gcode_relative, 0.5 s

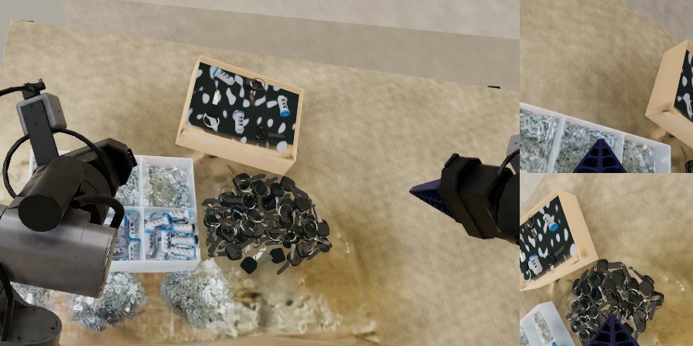R 427 -269 216, 52 17 -84, -52 -71 -47, 0. L 504 150 112, 73 -22 -65, 20 -84 50, 0. Camera 154 220 849, 38 -35 -86, -8 -94 34

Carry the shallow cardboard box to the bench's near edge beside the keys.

T1 G91 G1 X44.3 Y25.6 Z-47.8 A11.3 B-1.2 C-14.9 S0.0
T2 G91 G1 X35.6 Y-37.6 Z-7.6 A-15.8 B7.7 C7.8 S0.0
